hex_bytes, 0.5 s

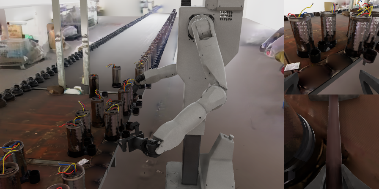R -126 854 2200, -54 75 -37, -57 -1 82, 22. L -87 713 1283, -68 15 72, 73 0 68, 89. Base. Camera 879, 0 34 94, 100 0 0

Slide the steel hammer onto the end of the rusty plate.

87D83C7DB8157BB81BFFF800800800800800800029800800800
